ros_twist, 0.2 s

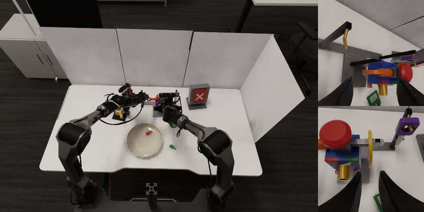R 431 -62 162, 70 5 -71, 7 -100 0, 19. L 454 70 184, 59 -53 -62, 6 -73 68, 49. Camera -153 -35 1028, 55 2 -83, 5 -100 1

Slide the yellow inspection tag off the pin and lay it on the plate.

right_twist: {linear: {x: -0.002, y: 0.002, z: 0.000}, angular: {x: 0.00, y: 0.00, z: 0.00}}
right_gripper: {position: 0.019}
left_twist: {linear: {x: 0.000, y: 0.000, z: 0.000}, angular: {x: 0.00, y: 0.00, z: 0.00}}
left_gripper: {position: 0.048}
